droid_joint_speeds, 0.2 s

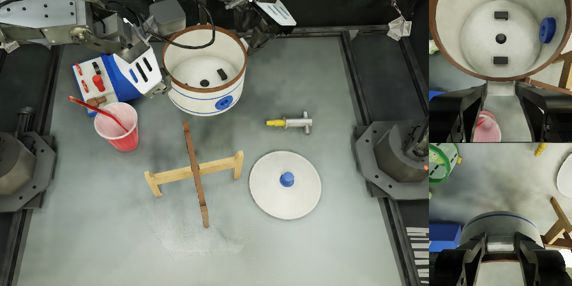R joints -37 3 0 24 77 -66, 179 -90 234, -23 39 -89, -89 -45 3, 34. L joints 6 -8 12 11 63 -22, 90 79 238, 21 -40 -89, -88 -47 0, 34. Camera -317 -14 778, 44 -1 -90, -3 -100 0

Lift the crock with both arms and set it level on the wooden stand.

[0.17, 0.00, 0.01, 0.03, 0.04, -0.10, 0.64, -0.45, 0.00, 0.00, 0.30, 0.15, -0.78, 0.62]
